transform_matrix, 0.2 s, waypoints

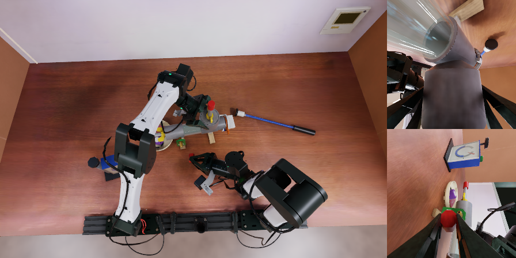R 221 18 78, 36 88 -30, 20 24 95, 21. L 359 -49 143, -31 -70 -64, 92 -40 1, 74. Camera 37 15 903, 35 0 -94, -4 -100 -1
right matrix: -0.910 0.203 0.362 0.221 0.404 0.239 0.883 0.018 0.092 0.950 -0.300 0.078; gripper: 0.021
left matrix: 0.262 0.915 -0.305 0.359 0.586 -0.403 -0.703 -0.049 -0.767 0.006 -0.642 0.143; gripper: 0.074

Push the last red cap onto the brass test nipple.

right matrix: -0.956 -0.044 0.292 0.229 0.270 0.269 0.925 0.048 -0.119 0.962 -0.246 0.080; gripper: 0.011
left matrix: 0.256 0.915 -0.312 0.357 0.655 -0.401 -0.640 -0.037 -0.711 -0.040 -0.702 0.116; gripper: 0.063
